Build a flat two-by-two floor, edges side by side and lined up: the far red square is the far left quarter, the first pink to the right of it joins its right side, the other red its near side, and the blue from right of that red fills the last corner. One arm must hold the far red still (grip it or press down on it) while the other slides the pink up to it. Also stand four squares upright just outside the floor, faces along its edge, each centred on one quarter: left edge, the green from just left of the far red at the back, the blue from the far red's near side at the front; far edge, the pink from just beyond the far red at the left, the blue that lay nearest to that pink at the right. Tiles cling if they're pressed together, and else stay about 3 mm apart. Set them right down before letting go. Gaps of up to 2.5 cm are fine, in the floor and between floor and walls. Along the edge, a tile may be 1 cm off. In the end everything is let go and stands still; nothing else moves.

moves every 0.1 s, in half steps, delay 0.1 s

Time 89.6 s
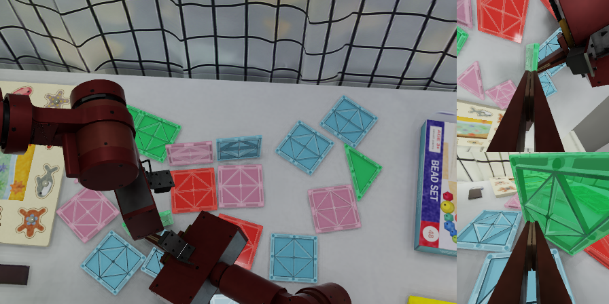C566 R466726315423541548553501585000e570696225 L468710318504599491535490407008e408599304

L500496500500500500510
hold
hold
hold
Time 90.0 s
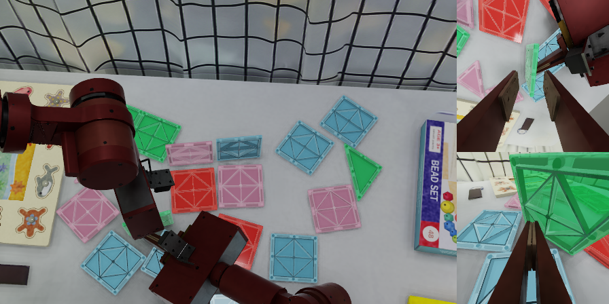C566 R466726315423541548553501585000e570696225 L468709318504599491536490407027e409598304

hold
L502510496510508505500
L506518492523516509500
L504520496516512505500
L500518502504504502500
L498518504
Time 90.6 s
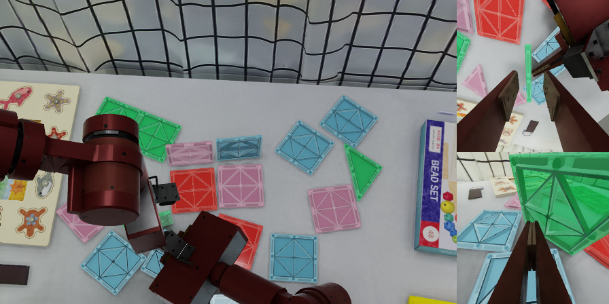C566 R467726315423541548553501585000e570696225 L468712317500600500529500404027e413596302

L500520502e492528506
L500520502500500500491e490532507
L498522502500500500491
R506496492 L500512502500500500479
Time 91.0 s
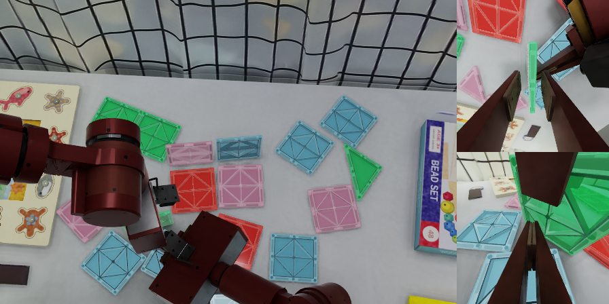C566 R467726315423541548553501585000e570697225 L468716318499600500529500404021e413600303

R511492483 L500504500500500500481
R515494481 L500496500
R515492481 L500490500500500500495
R517492483 L500482500500500500495
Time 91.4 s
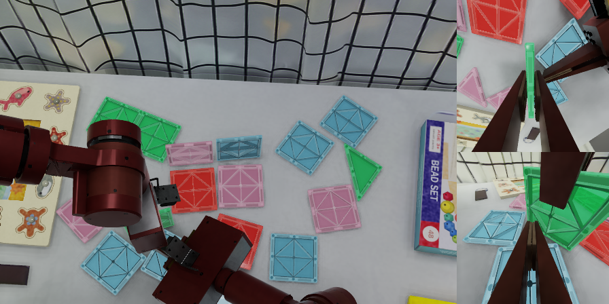C566 R468724312423541548553500585000e572697222 L468717318499600500529501404006e412601304

R521492487 L500478500e488494503
R525494491500498500500e530504498 L502486506500484500495e492500502
R525494491e532504500 L503498512500470500495
R523494489500496500500 L503500516500466500495
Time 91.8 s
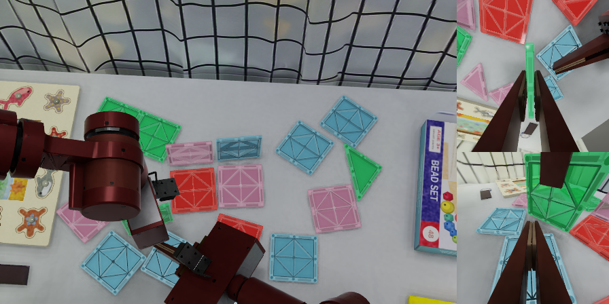C566 R473722310422541548553500585000e576698220 L469713319500600500537500407006e411600304

R523492489 L503500514500464500495
R523492489500496500500 L503500514500464500495
R523492489 L503502514500466500495
R523496489 L503502514500466500495
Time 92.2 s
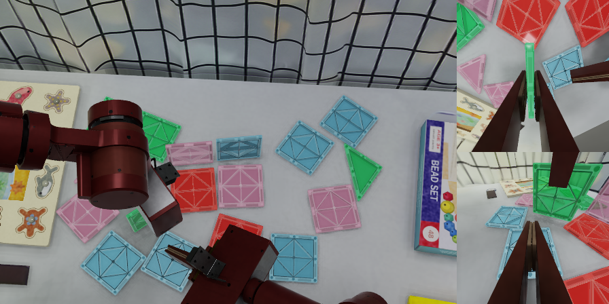C566 R478720307421540546550500586000e582699219 L469713322500600500560500420006e413601303

R523498485500498498500 L505500514500464500495
R521500483 L505500514500464500495
R519502485500496500500 L503500512500468500495e498514502
R511504489 L500502508500480500495e494514504
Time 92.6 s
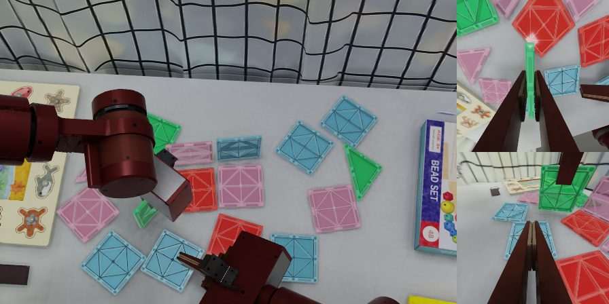C566 R482720304421541545549500587000e586699217 L470713325499600500579501439006e414601303

R511504489 L502502508500482500495
R511504487 L502500508500478500495
R511504487 L502500508500478500495
R506508494 L502500508500480500495
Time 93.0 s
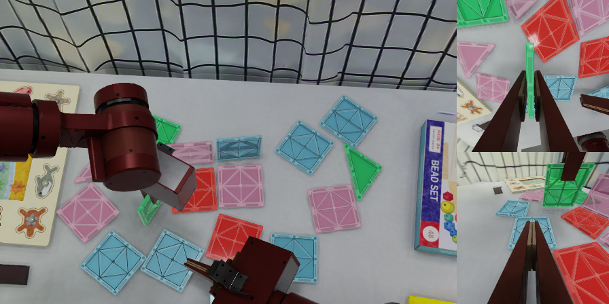C566 R485720302420541544548500588000e589699215 L470713327500600500588500452006e414603303

R502514498 L502500508498482500495
R500514498 L502502506500484500495e496514502
R500512498 L500502504500486500495e494512502
R500508500 L500500504500490500495
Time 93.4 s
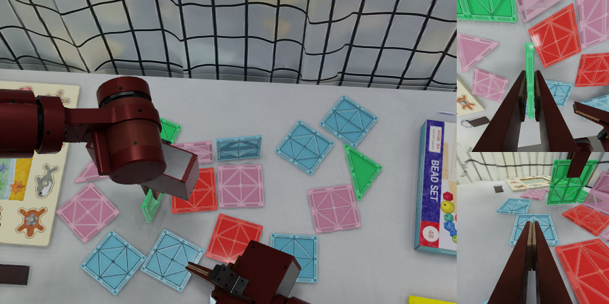C566 R485722301420540544548500588000e590699214 L471713329499600500594501465006e415604303

R500504500 L502500506500484500495
L502500508500480500495
L502500508500482500495
L500502506500486500495
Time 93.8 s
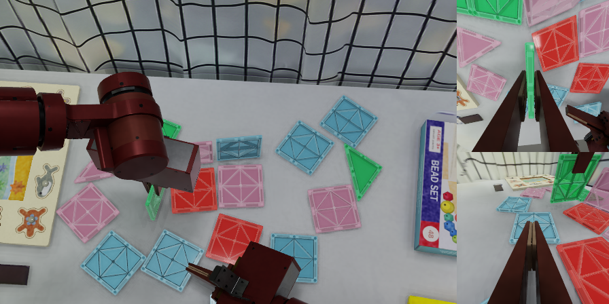C566 R485723301420540544548500588000e590699214 L471713330500600500597500476006e415605303

L500502504500486500495
L502500504500486500495
L502500506500488500495e496512502
L500500504500488500495e494514502
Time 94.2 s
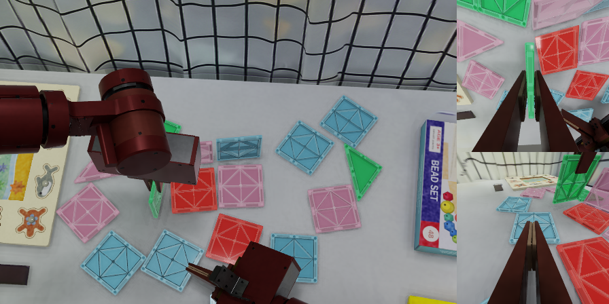C566 R485723301420540544548500588000e590699214 L471713331500600500599501487006e415605303

L500500504500488500495
L502500504500490500495
L502500504500490500495
L500502504500490500495
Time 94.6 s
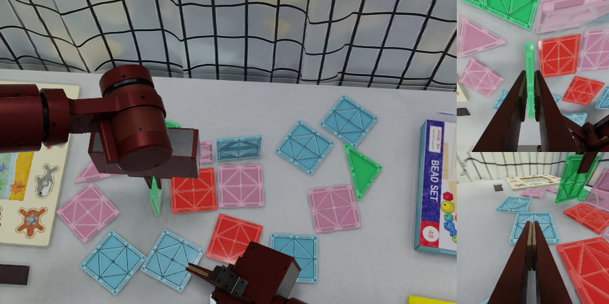C566 R485723301420540544548500588000e590699214 L471713332500600500600500495006e415607303

L500502504500488500495
L500500504500488500495
L502500504500490500495
L502500504500490500495
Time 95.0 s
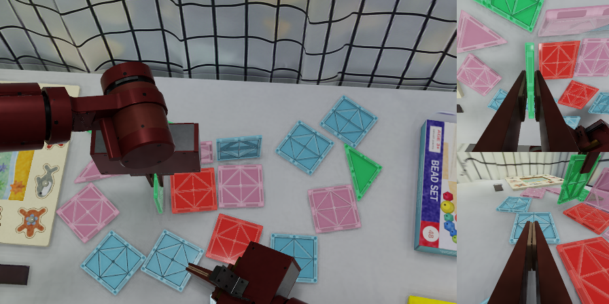C566 R485723301420540544548500588000e590699214 L472713333500600500600500503006e416607303

L500500504500492500495
hold
hold
hold
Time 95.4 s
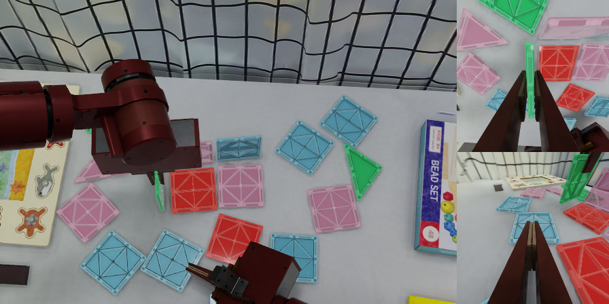C566 R485723301420540544548500588000e590699214 L472713334500600501600500508006e416608303

hold
L502510500
L502520502500498500495
L500518502
L500512500
L500508500
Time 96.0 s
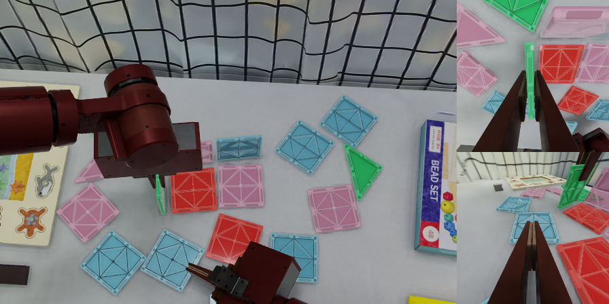C566 R485723301420540544548500588000e590699214 L472716334500600500600500509006e417610303

L500506502e494516502
L500506502e494516502
L500506500
L500504498
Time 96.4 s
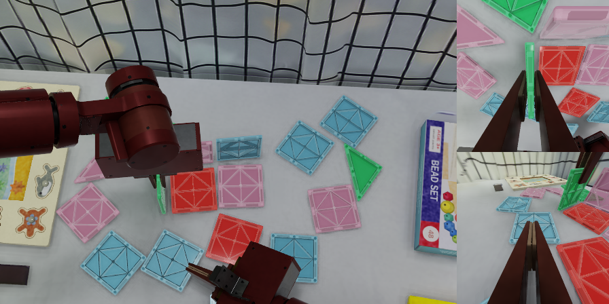C566 R485723301420540544548500588000e590699214 L472717334500600500600500509006e416612303

L500504500
L500504500500500500522
L500504500500500500522
L500502500500500500509
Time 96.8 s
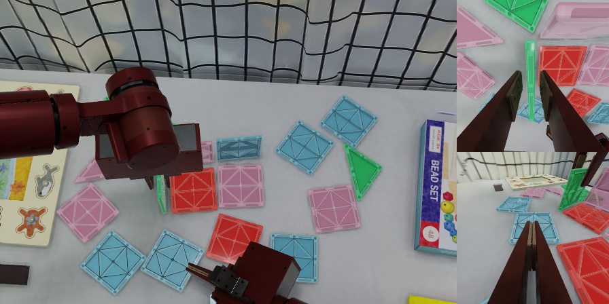C566 R485723301420540544548500588000e590699214 L472718334500600500600500509023e416613303

hold
hold
hold
L500490500
L500480500
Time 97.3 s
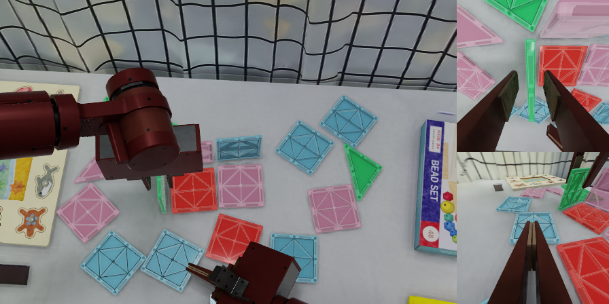C566 R485723301420540544548500588000e590699214 L472718334500600500600500509027e416613303

L500478502
L500478500
L500478500
L500478500
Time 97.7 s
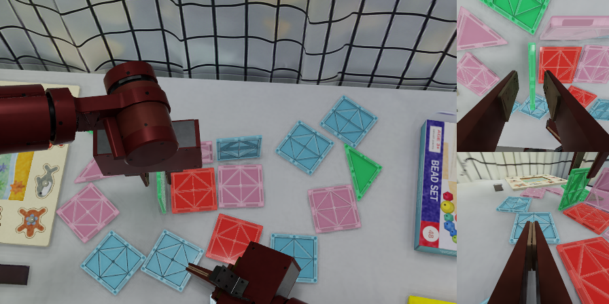C566 R485723301420540544548500588000e590699214 L472714334499600501600501509027e416610303

L500478500
L500478500
L500488502
hold
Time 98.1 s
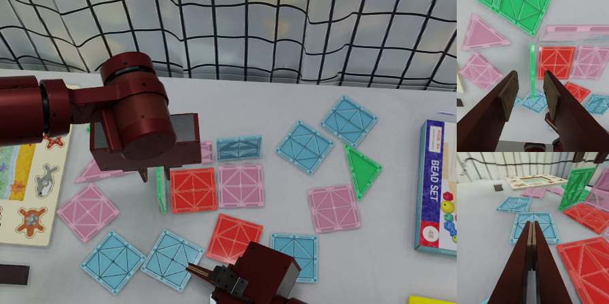C566 R485723301420540544548500588000e590699214 L472710334499600501600501509027e415607304

hold
hold
L500500500502502500500e498496500
L502498502508510498500e496484500
L506496504514518495500e494468498
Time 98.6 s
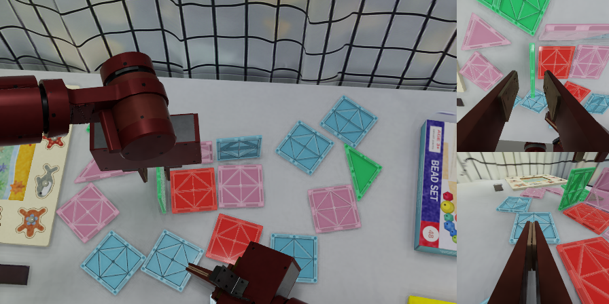C566 R485723301420540544548500588000e590699214 L472710334500600501600500507027e415605303

L506492500520526495500e494454496
L505490490522532495500e492444492
L503490476520536493500e491438490
L496492458516538491500e491434486
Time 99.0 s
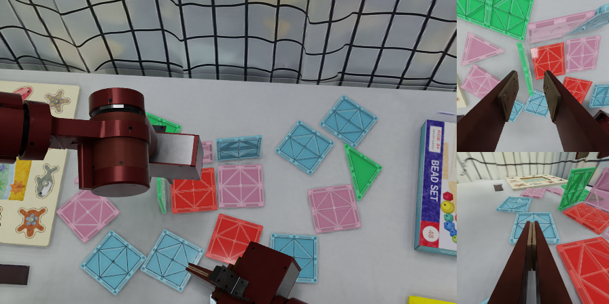C566 R485723301420540544548500588000e590699214 L474708332506599514599496487027e413596302

L487494441510540491500e489434485
L480494431504538494500e491440482
L476496431498530494500e493450484
L477498441496522496500e493462486
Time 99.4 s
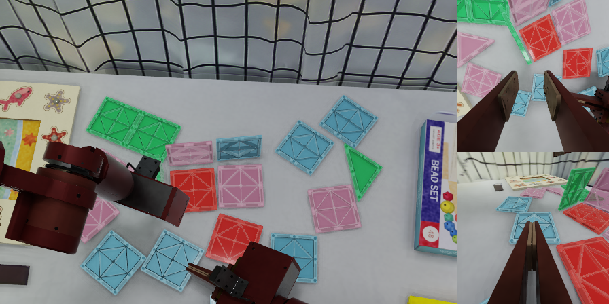C566 R485723301420540544548500588000e590699214 L471708319516597516591492460028e412584300

L484498463498514498500e496476492
L493498484e498490496
L498498496
hold
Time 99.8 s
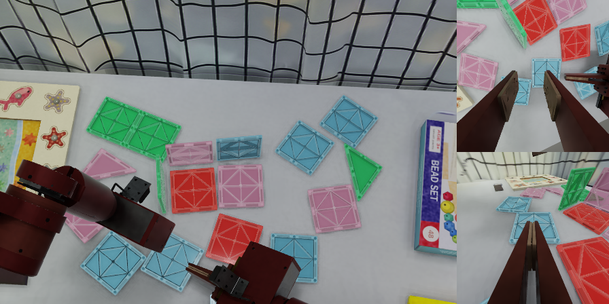C566 R485723301420540544548500588000e590699214 L468707313518597513588490453028e411580298

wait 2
L502524500e497524510
L502574502e492580529
L500614498e488620537
L498598492e492602527
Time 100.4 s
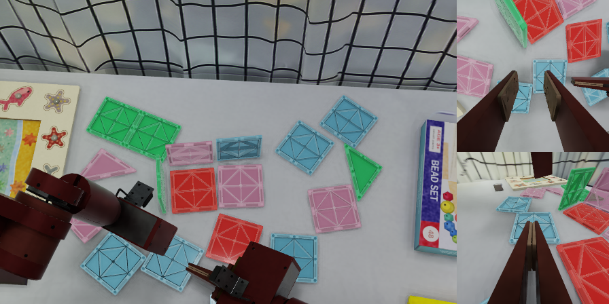C566 R485723301420540544548500588000e590699214 L468717314519597514587490453028e410588301

L498546492e497546510
L500510496
hold
hold
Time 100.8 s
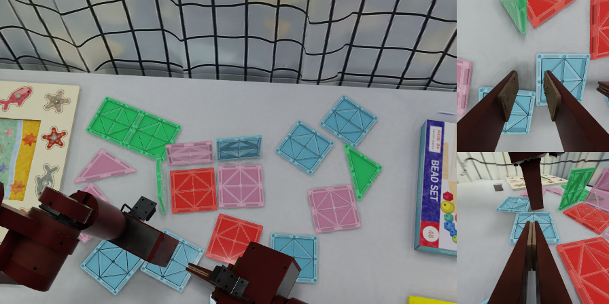C566 R485723301420540544548500588000e590699214 L468726313519597513587490453028e409600304

hold
R502506504500498500500 L498502506500500500473
R504510508 L497504512500498500473
R502512506 L498508508e478526507
R500514500 L500514502e475534509
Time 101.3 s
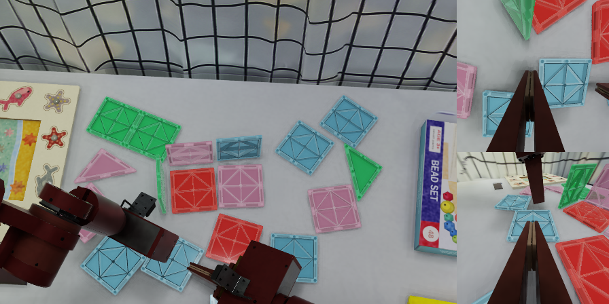C566 R486724302419540543547500588000e591699215 L467726315518597514588490453000e409600304

R500512500 L500514498
R500508500 L500510498
R500504500 L500508500
R500504500 L500506500e482522505
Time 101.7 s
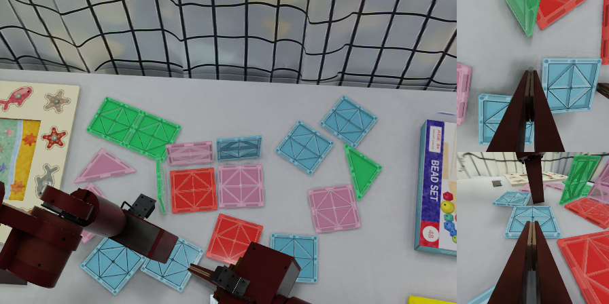C566 R486726302419540543547500588000e591699215 L467729315518597514588490453000e406605305

R498502500 L502504498e478524505
R496500502 L504502496
R494500502 L504500496
R494500502 L504500498
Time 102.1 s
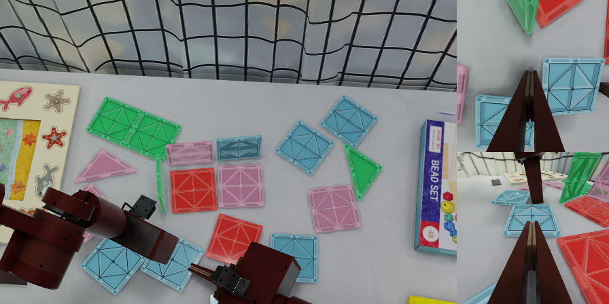C566 R486727302420541543547500588000e591699216 L467729314518597514588490454000e403608306

R496500502 L504500498
R494500502 L506500498e490516503
R494500502 L506500498e486520503
R494500502 L504502496
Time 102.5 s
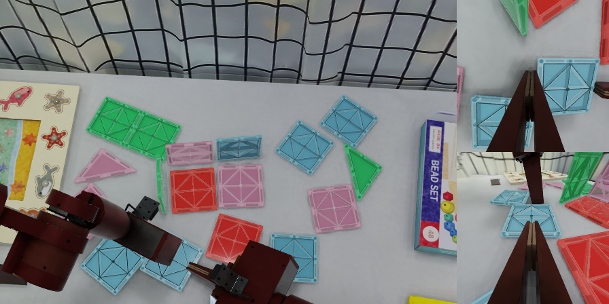C566 R485727303420541543548500588000e590699216 L468729314518597514588490453000e403609306

L502496498
L502490498
L504480498
L506474498
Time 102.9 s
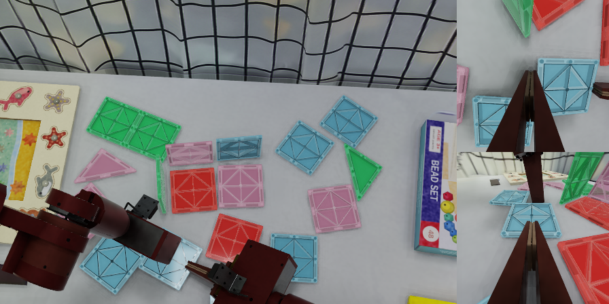C566 R484727303420541543548500588000e590699217 L468728314517597514588491454000e402610306

L508474498
L510474495
L512474493
L512476493
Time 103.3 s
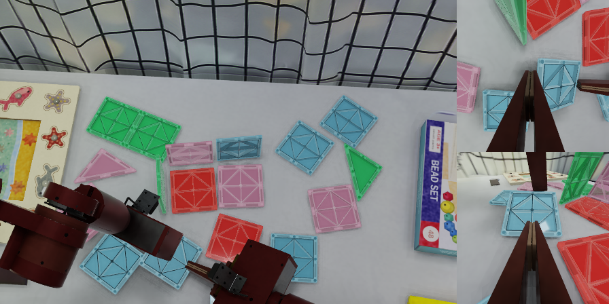C566 R484727303420541544548500588000e590699217 L469723314517597515588491454000e402605306

L514478493
L516478491
L518478491
L519480489
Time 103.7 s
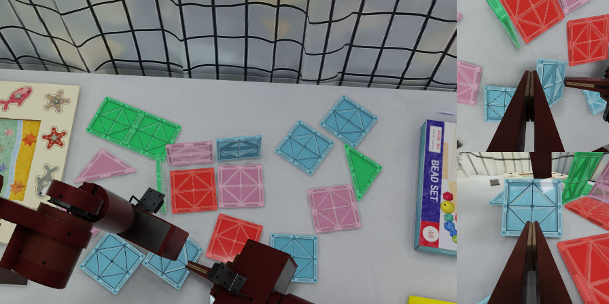C566 R484727303420541544548500588000e590699217 L472718313517597515588491454000e404602305

L519482489
L519484489
R502500500 L521486487
R502500500 L521488487
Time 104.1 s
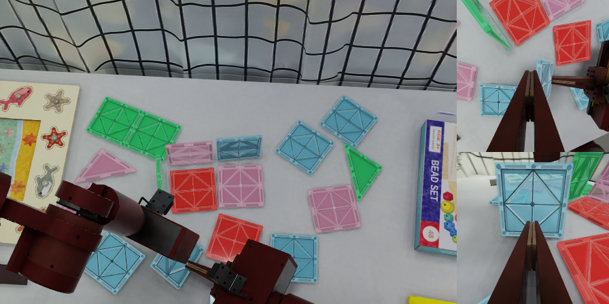C566 R485727303420541544548500588000e590699217 L476714311518597515588491454000e407599304

R502500500 L514492491
R506498496 L512494493e516486495
R510498493 L516494491e520486493
R508500496 L516496491
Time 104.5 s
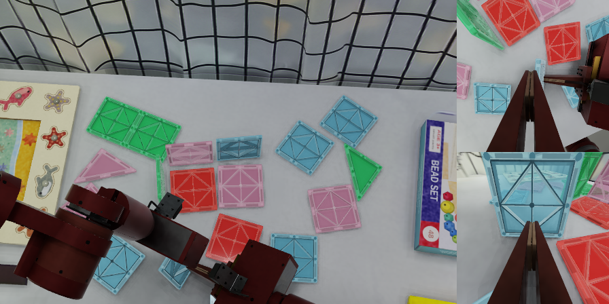C566 R485727303420541544548500588000e590699216 L479712309518597514588490454000e410597304

R506498498 L514498493
R508496498 L514498491
R508496496 L512498491
R506498496 L512500493
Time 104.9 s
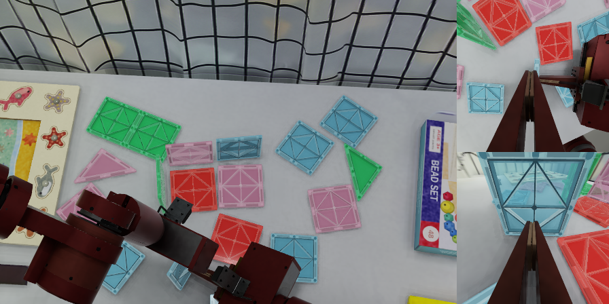C566 R486727302419541543547500588000e591699216 L483712307518597514588490453000e413597303

R504498498 L512500493
R504498500 L510500493
L508500496
L508500496
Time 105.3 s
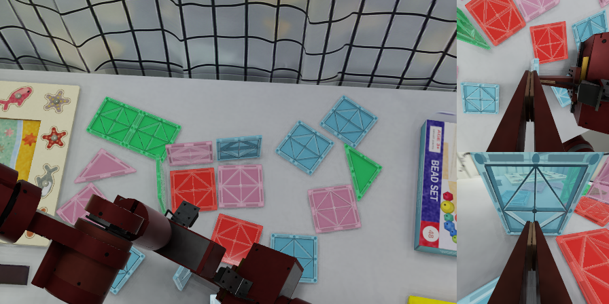C566 R487726301419541543547500588000e592699215 L485712306519597514588490453000e415597302

L508500496
L504502496
L500498498
L500494498
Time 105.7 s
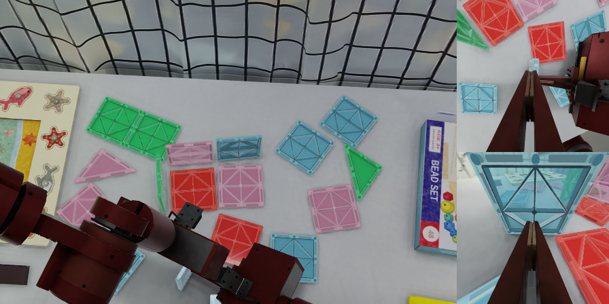C566 R487726301419541543547500588000e592699215 L486712305518597514588490453000e416597302

L500494500
L500496500
L500496500
L500494500
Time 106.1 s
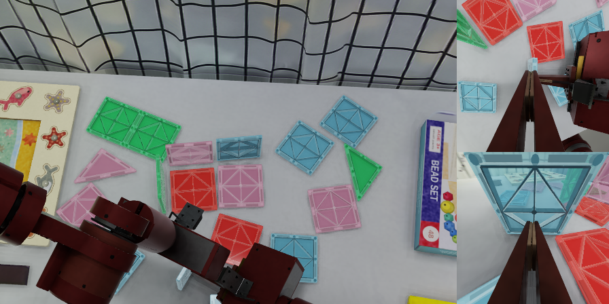C566 R487726301419541543547500588000e592699215 L486711305518597514588490454000e416597302

L500494500
L500496500
hold
L500496498
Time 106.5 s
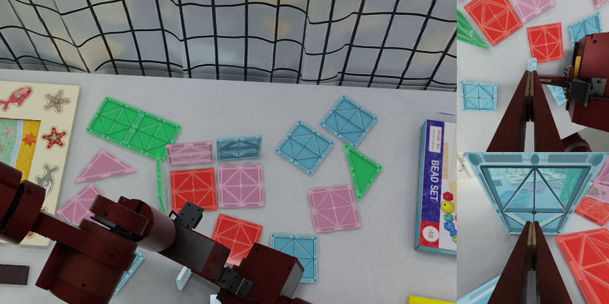C566 R487726301419541543547500588000e592699215 L486710305518597514588490454000e416596302

L502496498
L502496500
L500496500500500500526
L500496500500502500526
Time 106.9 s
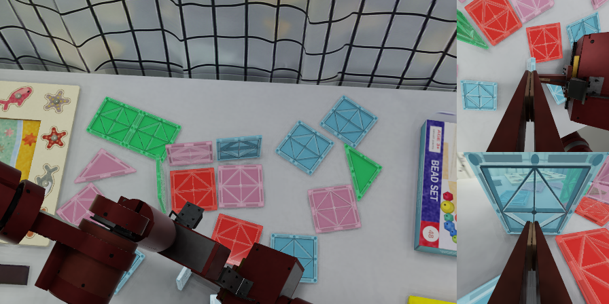C566 R487726301419541543547500588000e592699215 L486709305518597514588490454008e416595302

L502496498500502500510
hold
hold
hold
